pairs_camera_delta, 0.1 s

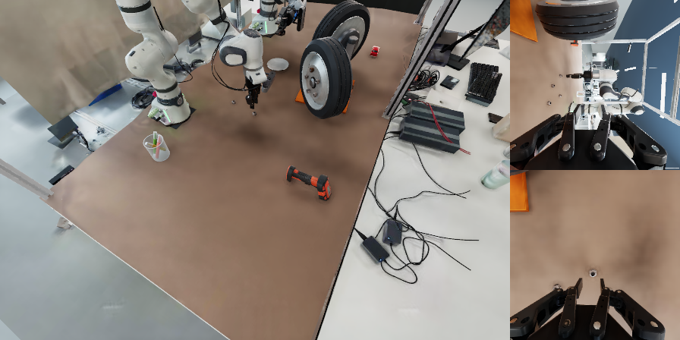R -6 -341 1187, 2 56 83, -38 77 -51, 42. L 121 -767 1240, -47 74 -49, -2 -56 -83, 46. Camera 863, -2 -56 -83

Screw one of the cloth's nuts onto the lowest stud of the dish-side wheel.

R: position x=+2 y=+9 z=+11 rotation rx=+0.2 ry=-5.3 rz=-7.8 grip=+1 | L: position x=+0 y=+0 z=+0 rotation rx=-0.1 ry=+0.0 rz=+0.1 grip=+1
